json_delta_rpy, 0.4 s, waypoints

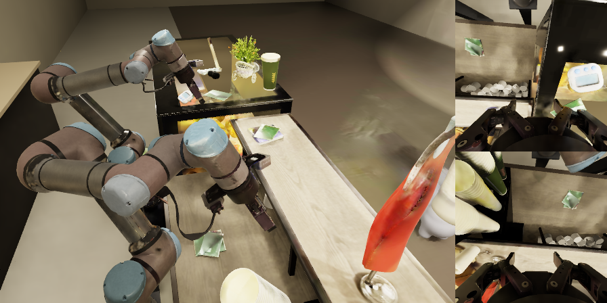R 380 -361 434, 50 0 -87, -3 100 -2, 88. L 375 367 424, 47 0 -88, 0 100 -1, 88. Camera 131 -857 1019, 24 78 -58, 96 -28 1

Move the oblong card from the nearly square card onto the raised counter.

{"right": {"position": {"x": -21.2, "y": 52.4, "z": -88.7}, "rotation": {"roll": -2.9, "pitch": 6.0, "yaw": 12.7}}}
